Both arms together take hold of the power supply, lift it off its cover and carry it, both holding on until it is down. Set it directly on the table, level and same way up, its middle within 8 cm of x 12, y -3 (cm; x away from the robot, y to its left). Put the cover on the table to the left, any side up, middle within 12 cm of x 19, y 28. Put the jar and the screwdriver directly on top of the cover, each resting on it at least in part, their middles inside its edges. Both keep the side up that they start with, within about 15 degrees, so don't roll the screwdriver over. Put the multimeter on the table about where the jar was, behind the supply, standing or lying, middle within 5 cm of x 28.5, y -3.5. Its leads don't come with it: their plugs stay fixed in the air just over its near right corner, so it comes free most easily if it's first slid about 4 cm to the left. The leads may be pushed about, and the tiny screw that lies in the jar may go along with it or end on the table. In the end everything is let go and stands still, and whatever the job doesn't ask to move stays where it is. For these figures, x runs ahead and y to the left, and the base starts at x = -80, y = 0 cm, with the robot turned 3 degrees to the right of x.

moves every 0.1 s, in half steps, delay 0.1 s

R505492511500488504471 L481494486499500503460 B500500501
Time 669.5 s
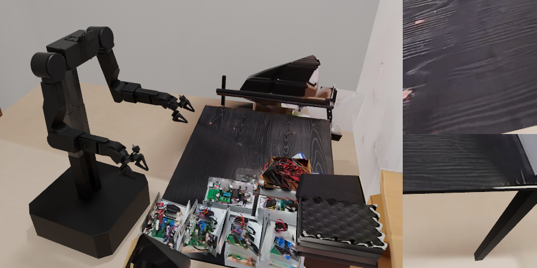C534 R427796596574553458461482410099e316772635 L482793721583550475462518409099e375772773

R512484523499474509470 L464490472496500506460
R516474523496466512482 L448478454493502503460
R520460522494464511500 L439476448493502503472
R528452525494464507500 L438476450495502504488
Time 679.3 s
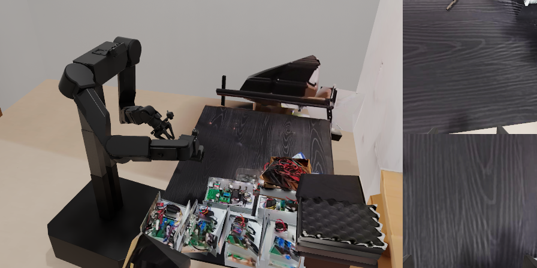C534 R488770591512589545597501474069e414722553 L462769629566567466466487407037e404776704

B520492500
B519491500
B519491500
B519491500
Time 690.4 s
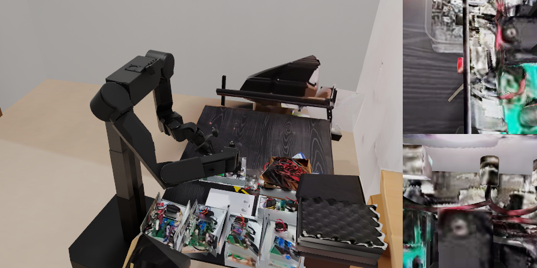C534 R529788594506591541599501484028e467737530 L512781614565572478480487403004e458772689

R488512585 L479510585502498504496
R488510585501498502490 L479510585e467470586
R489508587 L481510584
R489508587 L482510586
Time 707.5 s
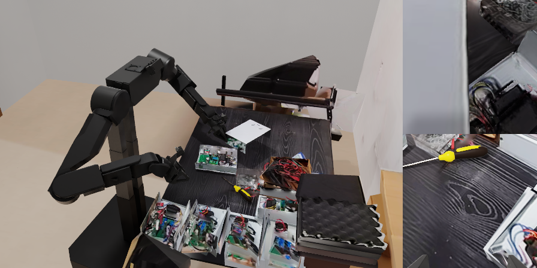C534 R481756549572562530538500408049e378724496 L532789656558556441430498429002e465730743

L542524591507472501499e477496507
L542530589505470502499
L532552576503474503499
L525562563503478503499
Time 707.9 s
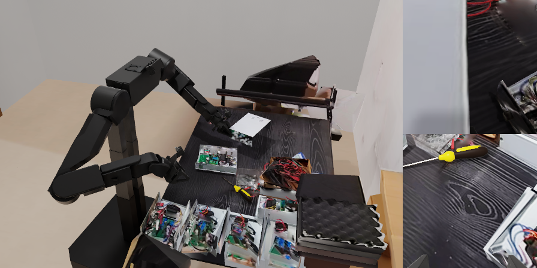C534 R481756549572562530538500408049e378724496 L539792671569556454445499417002e460730744

L514554548504486505499
L514548533505492502499
L513544521504496500499
L511548517503496503499
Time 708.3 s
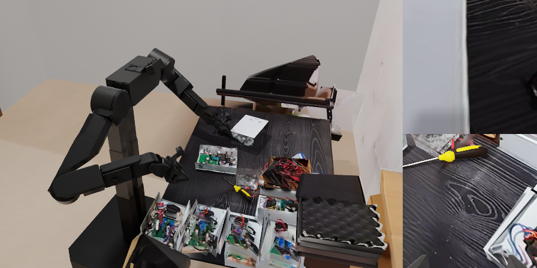C534 R481756549572562530538500408049e378724496 L541800675572556458450499413002e459734742

L505548517506496504499
L503536518505498502499
L506526515
L508524514
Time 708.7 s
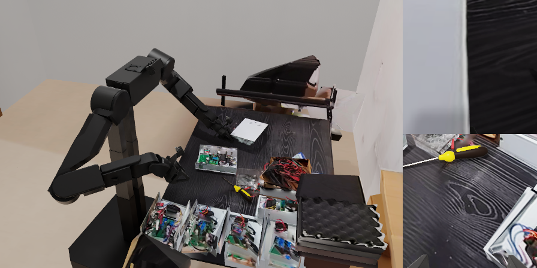C534 R481756549572562530538500408049e378724496 L540805676571557458450498413002e459736740

L508528514505498502499
L505528513
L505528511
L503528512
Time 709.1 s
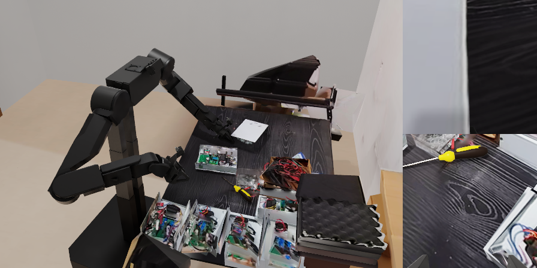C534 R481756549572562530538500408049e378724496 L541808676571557459451498413002e459738739

L505522513
L505516513
L505514513
L505512511
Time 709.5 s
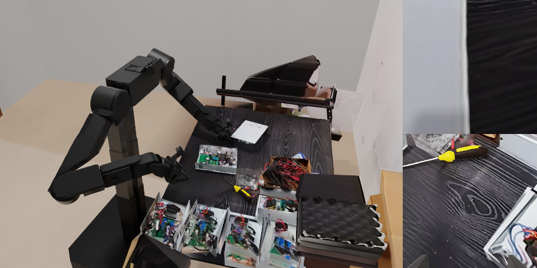C534 R481756549572562530538500408049e378724496 L541809676572557459451498413002e459739738

L503512512
L502510510
L499510509
L499508507503500501529
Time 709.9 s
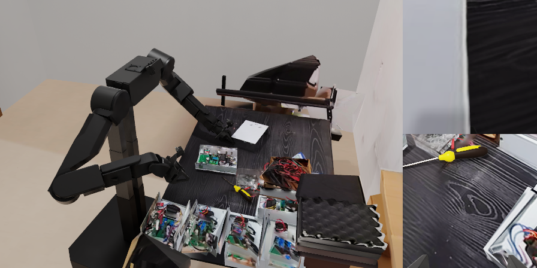C534 R481756549572562530538500408049e378724496 L542810677572557460451499413002e460739738

L496506506503500501529
L497506503503500501522
L496504502
L497502503
